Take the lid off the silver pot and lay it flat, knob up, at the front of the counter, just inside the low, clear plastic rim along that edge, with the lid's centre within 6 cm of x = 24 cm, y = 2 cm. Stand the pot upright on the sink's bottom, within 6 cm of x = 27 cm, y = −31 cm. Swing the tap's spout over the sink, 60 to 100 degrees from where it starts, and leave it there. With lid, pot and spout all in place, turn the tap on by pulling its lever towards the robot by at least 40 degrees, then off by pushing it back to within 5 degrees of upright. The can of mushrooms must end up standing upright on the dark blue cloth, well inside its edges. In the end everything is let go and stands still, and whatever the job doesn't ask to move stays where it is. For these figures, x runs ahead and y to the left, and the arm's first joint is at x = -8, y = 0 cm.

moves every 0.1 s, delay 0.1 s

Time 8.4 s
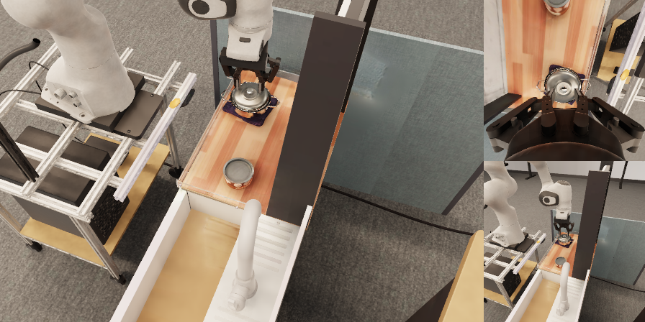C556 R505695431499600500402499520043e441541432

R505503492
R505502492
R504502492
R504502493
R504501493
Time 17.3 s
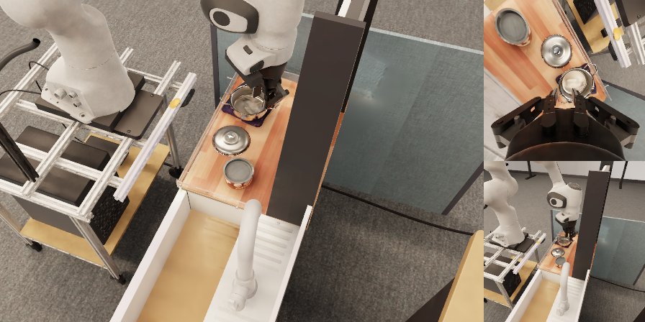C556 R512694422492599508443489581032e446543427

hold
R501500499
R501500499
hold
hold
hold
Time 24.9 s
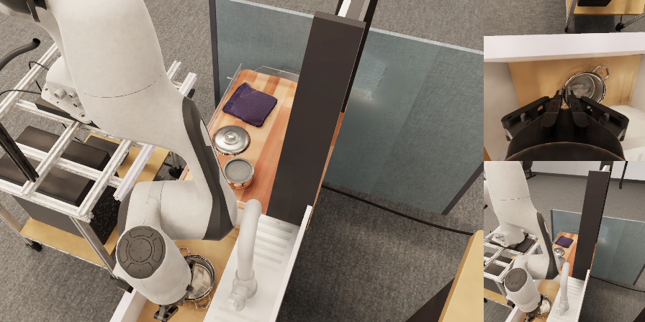C556 R471730319504599511541489591009e453574374

R500508498
R500508498
R500508498500500501524
R500508498500500501524
R499508499500500501524
R499507499500500501514
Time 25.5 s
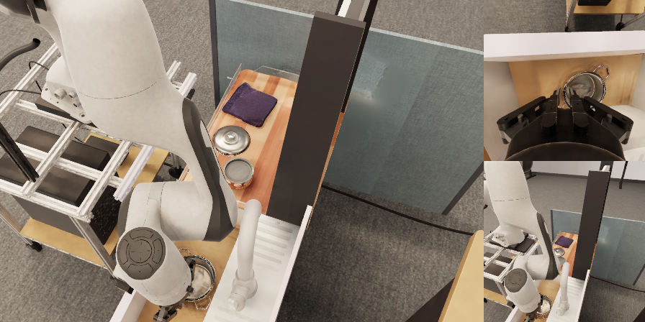C556 R471731318504599511541488591025e453575374

R499493499
R500478499
R500453499
R499431501
R499418506500494499540
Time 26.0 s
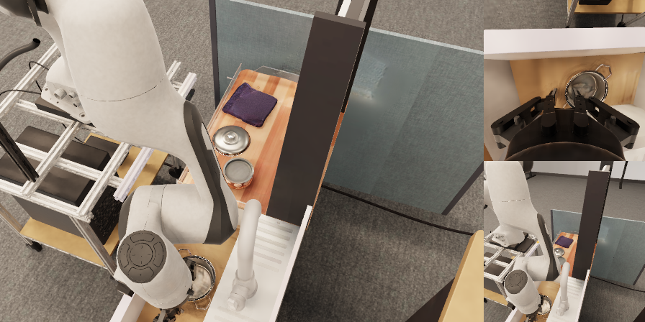C556 R471729317504599511540489591033e453574375

R498414514501489498540
R497418525502479494540
R494425531503470491540
R492431534503463490528
R491435534503461489517
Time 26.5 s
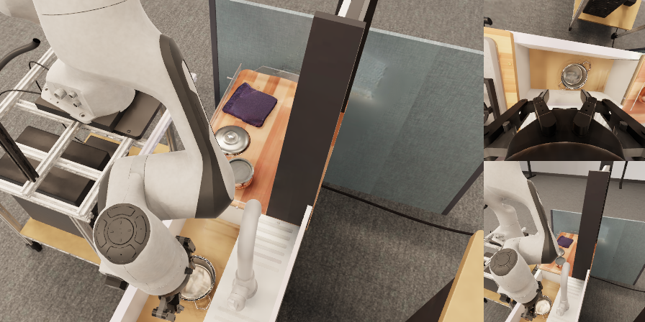C556 R475703317510599513519485597074e446559386

R492436533503460488506
R494436533503460488500
R494437533502460488500
R494438533502460489500
R494438532502459489500
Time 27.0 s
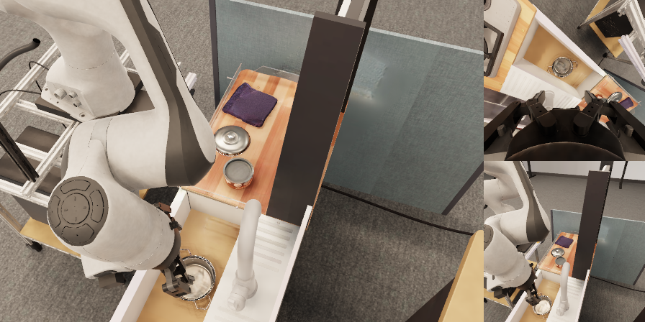C556 R476682324520595524466484593085e435548397

R494438531502459489500
R496439528501459489500
R499441526501460489500
R503448524501460490500
R507454522502460490500
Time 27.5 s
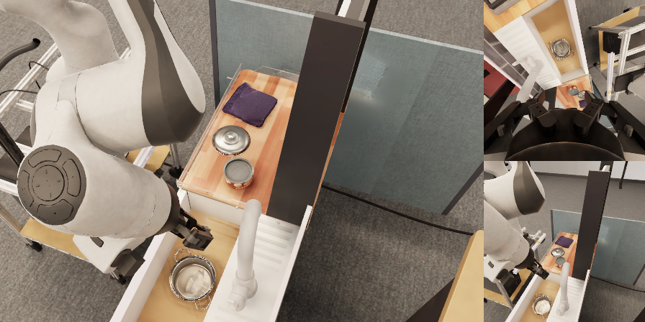C556 R479660332522591536423494563085e430543406

R520464518501470494500
R532472514500481498500
R545485510500490502500
R554496508500494504500
R548515505501498504500
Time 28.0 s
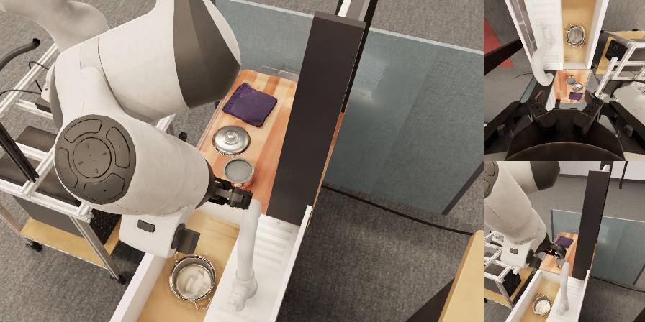C556 R492648336520589542407504536085e432543407

R540530502502500504500
R522542500502502504500
R509548499502503504500
R496540500501503503500
R489530502501503503500
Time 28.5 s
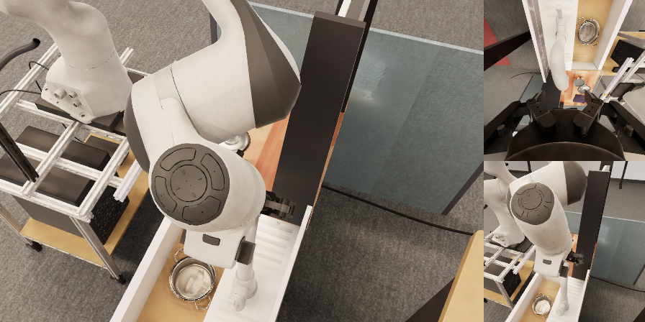C556 R505659336517589543406501534085e439548400

R482515505
R476504507
R468498509494501502500
R461497512488501504500
R455495512484501506500
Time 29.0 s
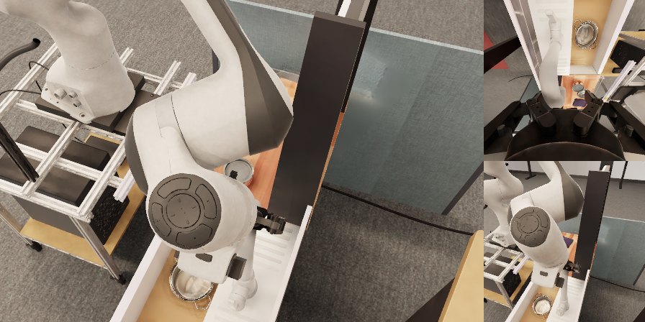C556 R502667335516589542407500536085e440549397

R450494514482500507500
R452493511484500508500
R456493507486500507500
R462494504488501507500
R466496501489502507500
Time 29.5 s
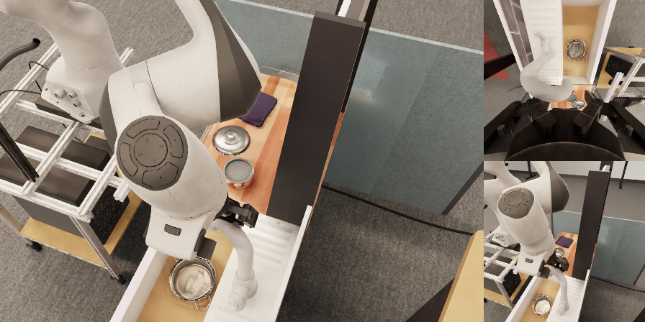C556 R490667335512596527406502534085e434544406

R471497500490502507500
R474497500491502506500
R479497503493502505500
R482496506495502505500
R485496509497502504500
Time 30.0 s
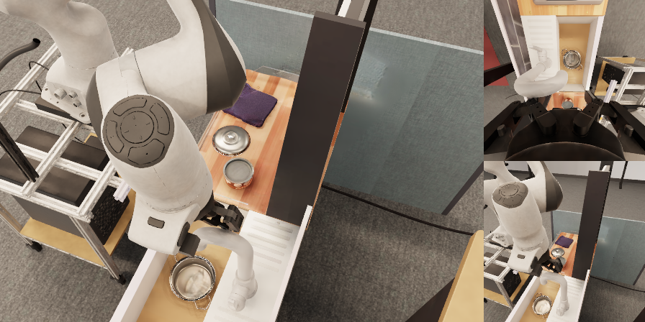C556 R485667332509598518406502534085e432543409

R486495509497502504500
R487495509497502504500
R487495509497502504500
R489495509498501503500
R493496508
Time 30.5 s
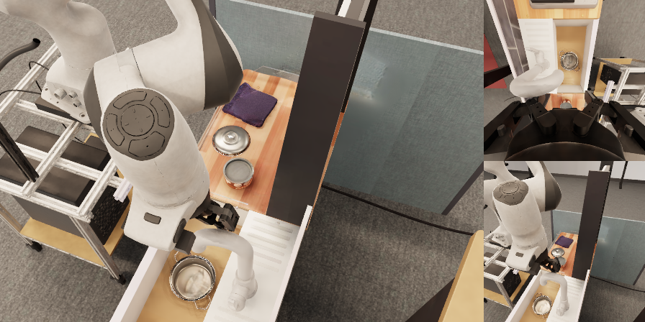C556 R482667333506599516407500536085e431542411

R496498505
hold
R501502499
R501502497
R502502497
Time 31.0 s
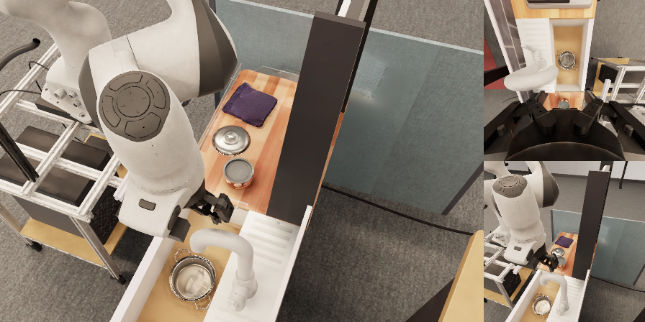C556 R481665335506599515407500536085e429541414

R502502497
R502502497
R502502497
R502502497
R502502497
R502502497
R502502497
R501501498
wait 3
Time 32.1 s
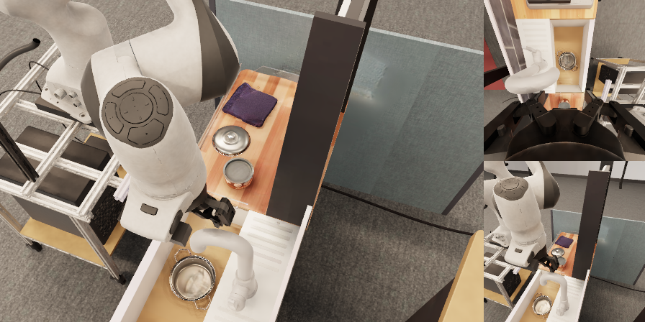C556 R481666334505599515407499536085e430541413

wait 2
R500488503
R501476504
R503458507
R503442509501500499500
R506440499501501499460
R508445489500501499460
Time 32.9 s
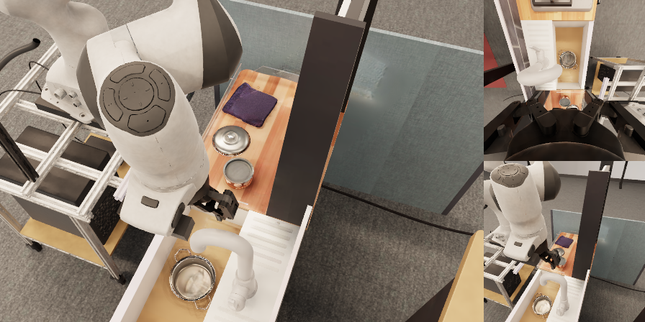C556 R483657333505598517406499535084e429541414

R512464465501501499460
R516483445501501500469
R520498428503501501483
R523508417504500501500
R525521420504499501500
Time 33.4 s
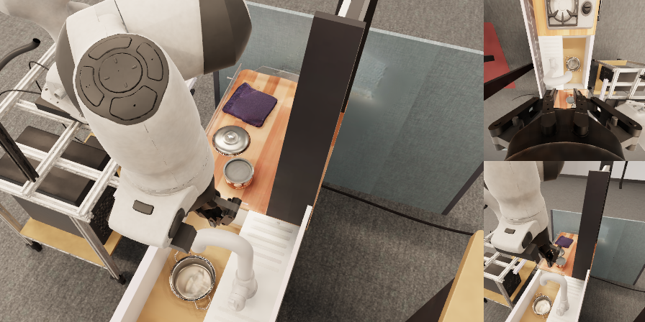C556 R487643319507599515407501537038e431543410

R524529427504498500500
R521546450504497499500
R518557471503497498500
R515563492503498498500
R513563504502498497500
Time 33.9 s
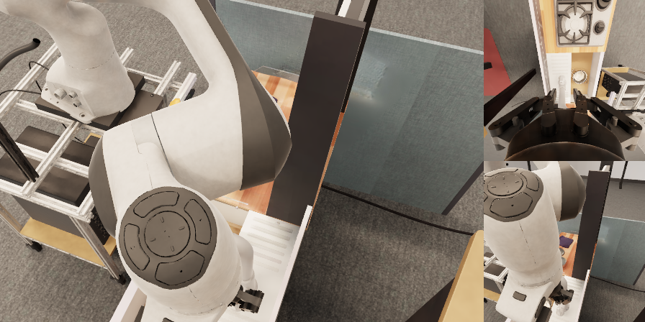C556 R493659298504598517407497537038e443555389

R512554510501499496500
R511547513501499495500
R509538514501499495500
R507532513501499495500
R506524511501500495500
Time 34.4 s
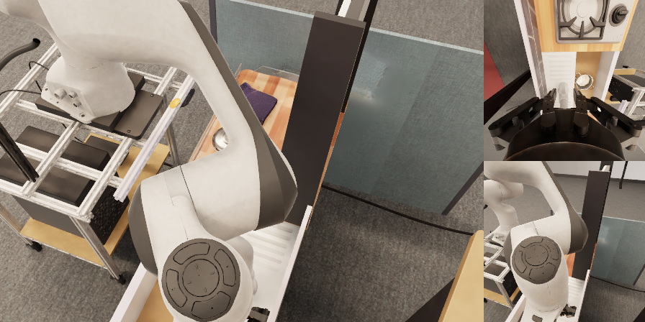C556 R495680300502598518407495536038e447562383

R506518509500500495500
R506509507500500495500
R506503505500499495500
R506499505501499495500
R505497504501500495500
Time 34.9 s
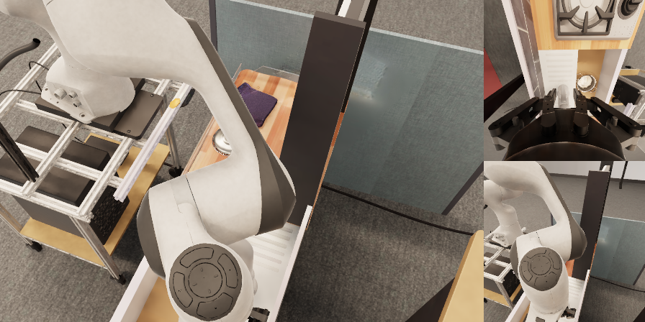C556 R496687301502598518407496536038e449564381

R505497504501500495500
R505497504501500495500
R503498503500500496500
R501498503
R499498503
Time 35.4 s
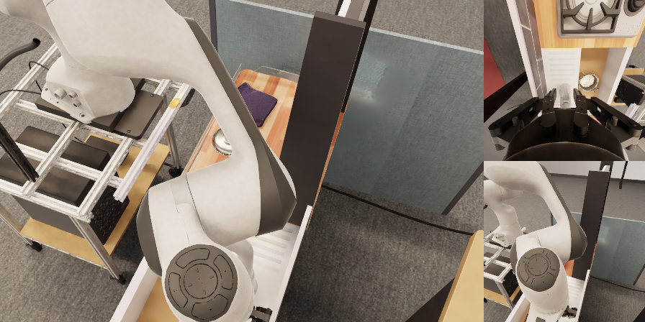C556 R497687301506598518407499536038e449564381

R498497503
R498496503
R499496502
R499497501
hold
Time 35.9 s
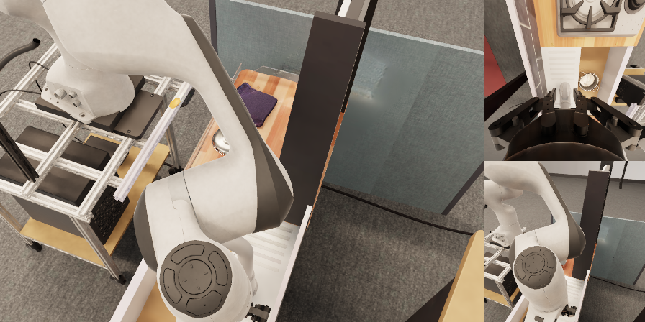C556 R497686302507598518407500536038e448563382

hold
R500502499
R501502499
R501502499
R501502499
R501502499
R500502499
R500502499
R501501499500500500462
R501501498500500500462
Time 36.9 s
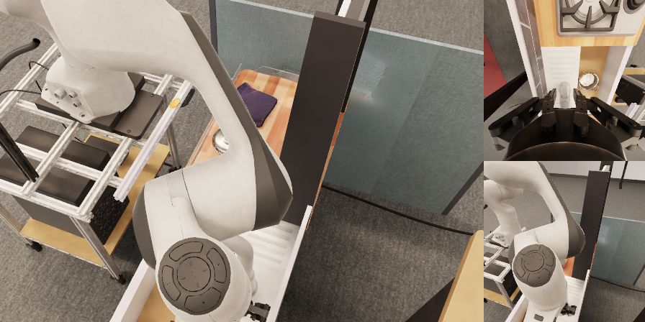C556 R497686303507598518407500536037e448562382

R501501499500500500464
R501501499500500500478
R501501499500500500489
R501502499500500500488
R501502499500500500488
R501502499
R496502500498500492490
R492502502495500484490
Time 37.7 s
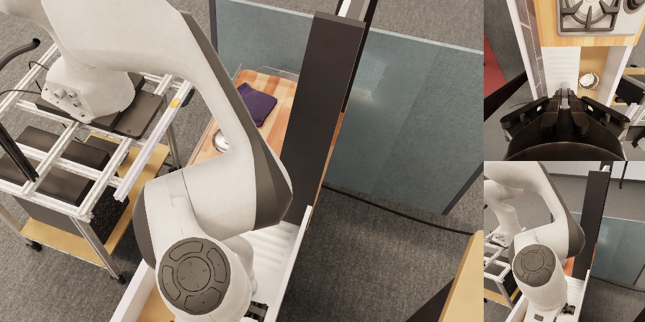C556 R497686303508598518407500536012e447562382

R487504503492500476490
R485505504489501473490
R485506504487502472490
R485507504487502473490
R486509504487502473490
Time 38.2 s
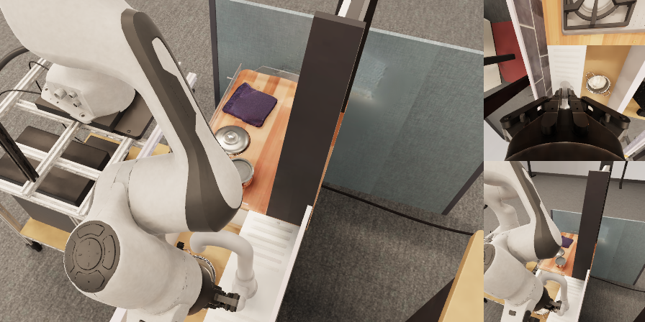C556 R491687305542590509413537534012e436557383

R487509504488502474490
R489510503489501475490
R490510503490501476490
R493509502492500479490
R494508501494500482490
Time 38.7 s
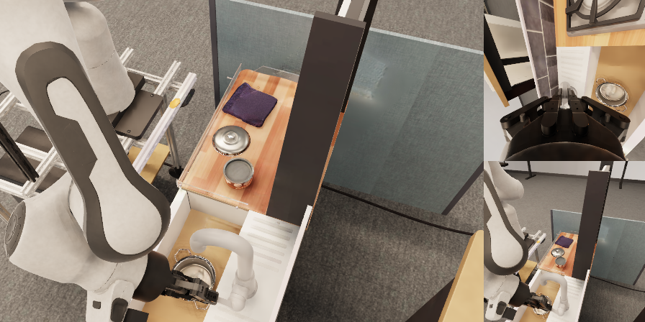C556 R487690306567574495430566527012e426557381

R497506500497499489490
R499504500498500494490
R501502499
R501501499
R501501499
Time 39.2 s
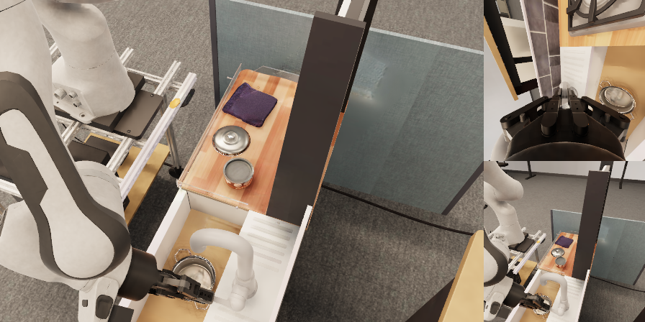C556 R485691307576565492438575524012e421559379

R501501499
R501501499
R501501499
R501501499
R501501499
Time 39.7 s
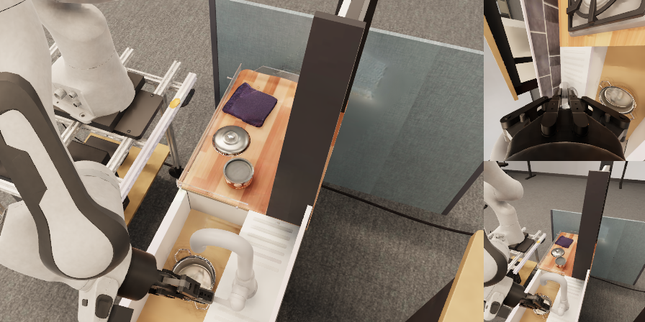C556 R485691307576565492439575524012e422558379

R501501499
R501501499
R501501499
R504498498503500508490
R508495497506500516490
R511492495509500525490
R514490494510500531490
R515491494510501533490
R516492494509501533490
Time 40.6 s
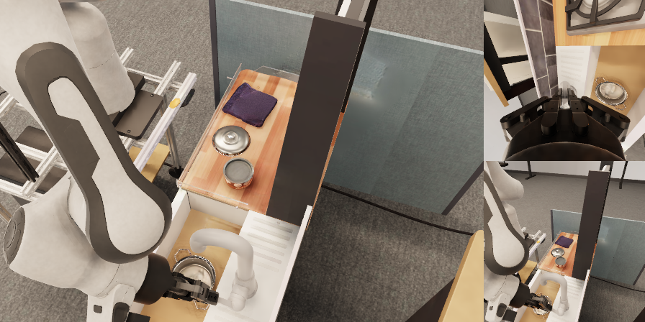C556 R488689306561579500425559530012e427557381

R516494494509501532490
R516495494509500531490
R516497494509500530490
R516498494510500529490
R514499494508500525490
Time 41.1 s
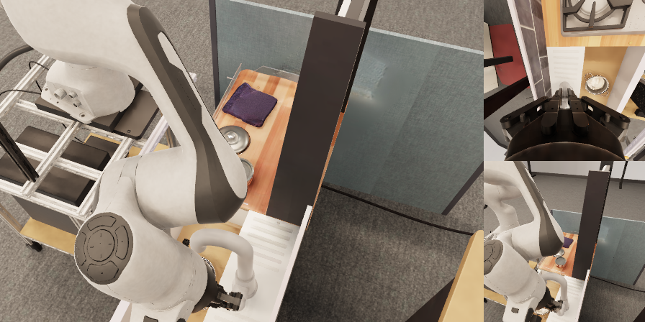C556 R493686304528595511409522535012e439557384

R512500495507501521490
R508501496504501515490
R506501497502501510490
R504502498500501507490
R503502498499501505490
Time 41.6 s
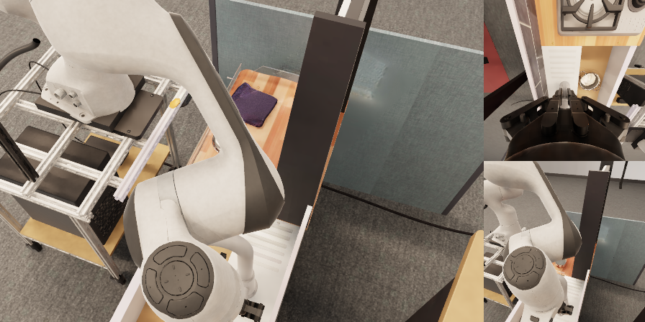C556 R496686303511597520406503535012e446562382

R503502498499501505490
R503502498499501505490
R503502498499501505490
R503502498499501505490
R503502498499501505490
R503502498499501505490
R503502499498501505490
R503502499498501505490
R503502499498501505490
R503501498498501505527
R502501499499501504527
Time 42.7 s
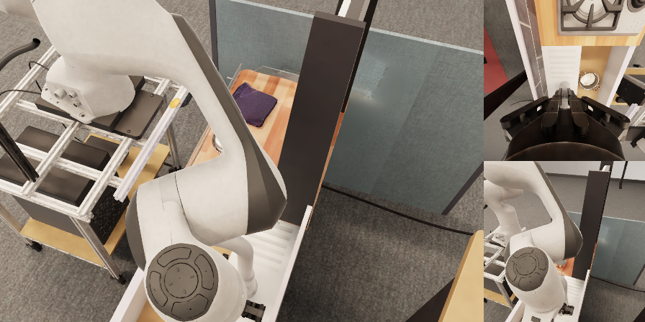C556 R496686303509598520406502535012e446563381

R501501499499501502527
R498500498499501502517
R494496496499501501506
R493493495
R493481494
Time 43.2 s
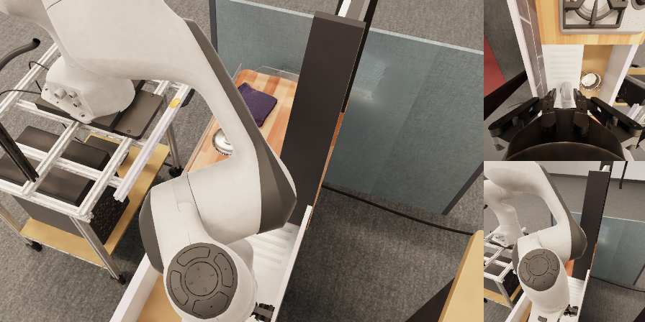C556 R498688302507598519407500536038e448563381

R494470495499500501500
R493451498498500501500
R491434500
R487419506497500501500
R483409511497500501500
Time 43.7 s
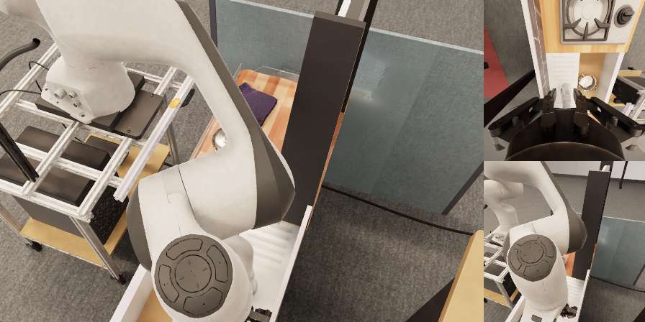C556 R496673298506599515407500536038e445559386

R480416527496500502500
R478426541496499502500
R477452567496499502500
R476474587497499502500
R476495602497499502500
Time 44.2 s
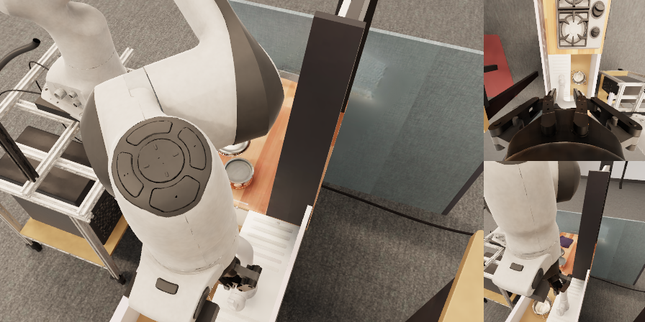C556 R491647304503600509407500536038e437548400

R477507607496499501500
R482522606495499501540
R487533602495499500540
R495548591496499500540
R501559581496499500534
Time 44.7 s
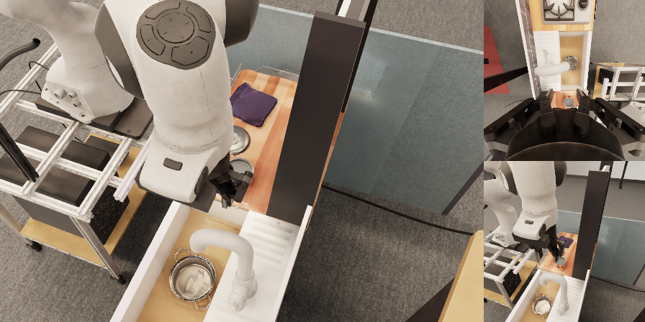C556 R489652337501600505407499536057e427539421

R505568571497499501522
R508572565497499501511
R510572560
R511572556
R510567550499500501500
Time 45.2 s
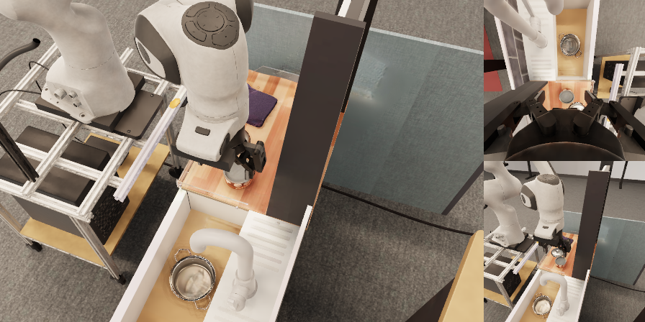C556 R494675361501600501407501536085e429539423

R509562544
R507552537499500502500
R505544531
R503532523
R501524518
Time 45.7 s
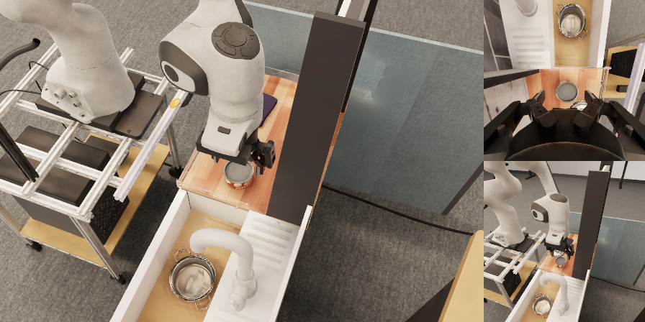C556 R500695375499600499407500536085e441543415

R498514511
R497507507
R496504505
R496502504
R496502504
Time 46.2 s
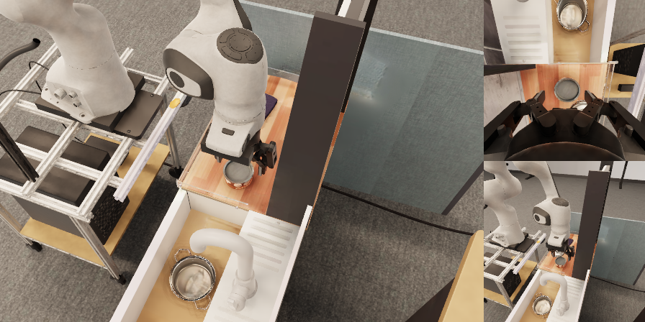C556 R500699378499600499407499536085e445545413

R496502504
R496502504
R496502504
R497502504
R498501503
hold
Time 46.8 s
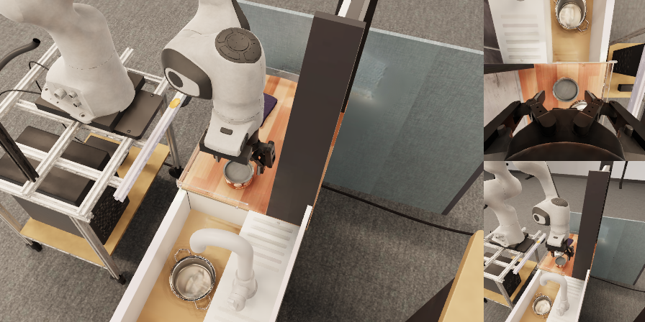C556 R500699379499600499407499536085e445545413

hold
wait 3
R501508499
R503517499
R502525499
R501532499
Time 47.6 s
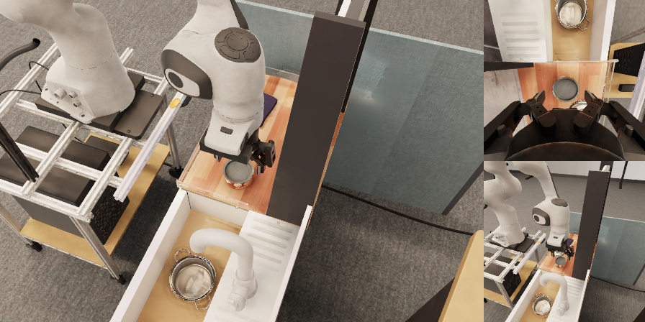C556 R500700379500600499407500536085e446546412

R501528498
R502523496
R504515494
R505509493
R504506493
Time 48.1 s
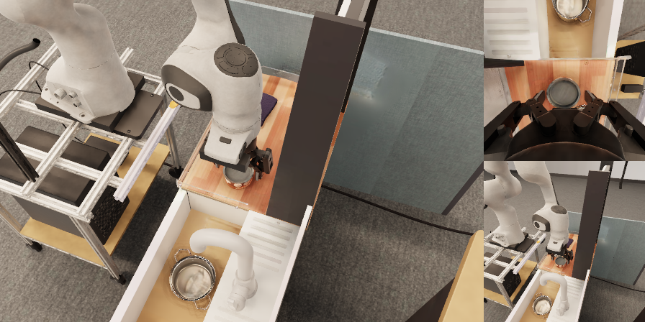C556 R499708381499600500407500536085e452550407

R504506494
R503505494
R503505495
R503504494499500500460
R503504494499500500460
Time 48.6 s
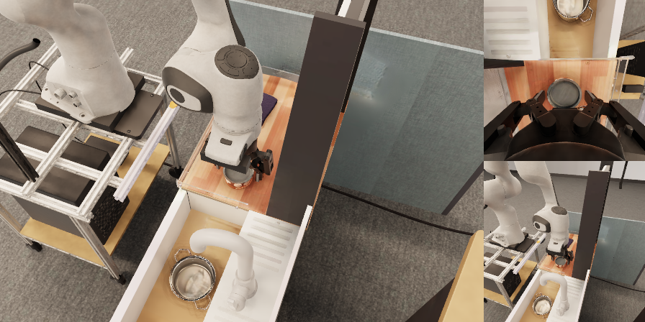C556 R499709380500600500407500536084e453550406

R503504494499500500460
R502504495500500501460
R502504496500500501460
R502503497500500501460
R501492498500496501460
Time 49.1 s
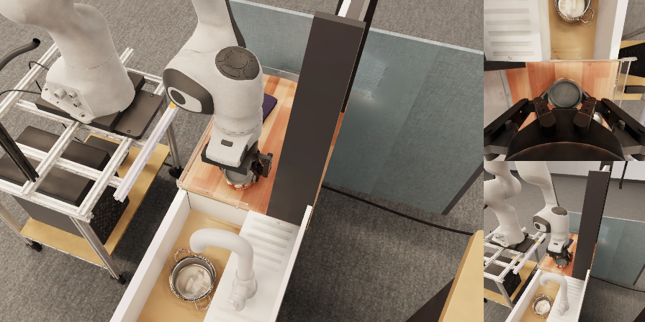C556 R500709379500600499407500536061e453551406

R499481500500492501490
R499466506500485501490
R498452512500479500490
R499452531500474499490
R497457547500472499490
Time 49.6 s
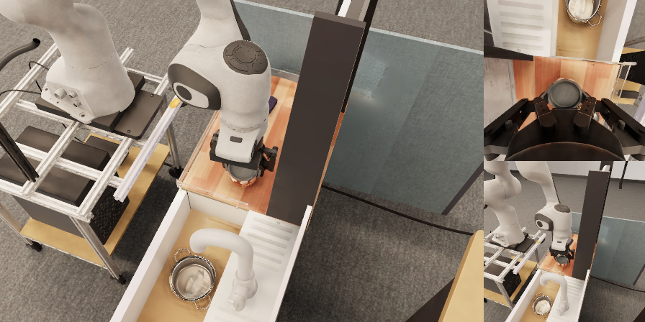C556 R503705381499600499403499522061e451549409

R494470568500470499490
R492481581500469500490
R492488584500469500490
R494490582499470500490
R495492570499473499490
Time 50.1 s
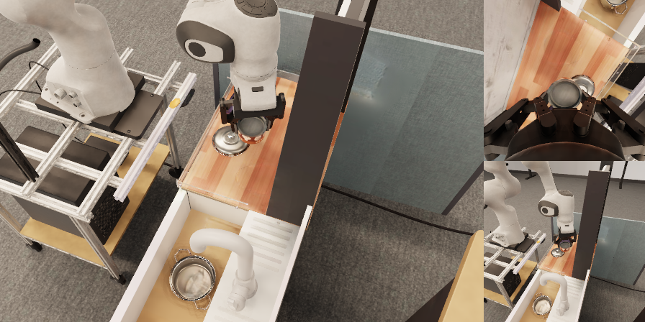C556 R507698406499600500401499485061e446544420

R496494560499476499490
R495498544498482499490
R495503533498487499490
R494505521499493499490
R493508515
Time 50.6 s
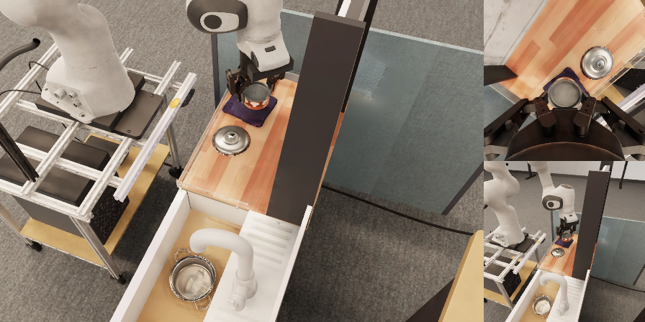C556 R509699428500600499408500461061e447544426

R493507507
R493504502
R494501499
R495499498
R496498498
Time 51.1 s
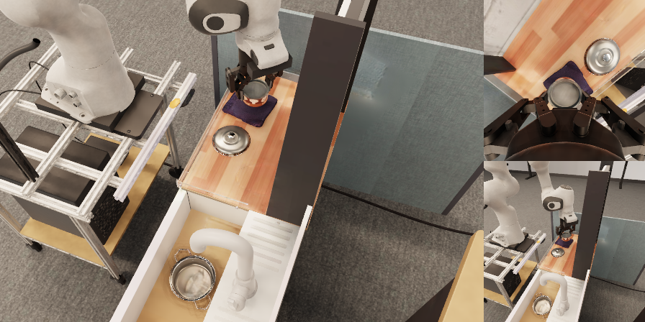C556 R508701432500600500409500459061e450545426

R496498498
R496498498
R496498498
R496498498
R497498497
R498498497
R499497497
